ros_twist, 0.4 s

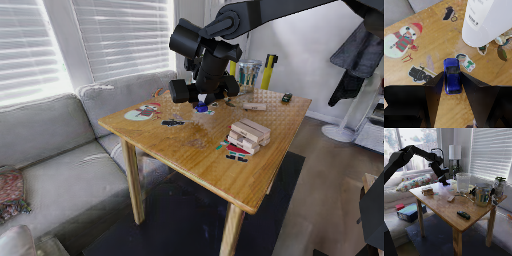R 563 96 48, 42 -29 -86, -59 -81 -2, 30. Camera 306 515 264, 48 -71 -52, -83 -56 0

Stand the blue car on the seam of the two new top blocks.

twist: {linear: {x: -0.025, y: 0.007, z: 0.056}, angular: {x: 0.00, y: 0.00, z: 0.16}}
gripper: {position: 0.023}
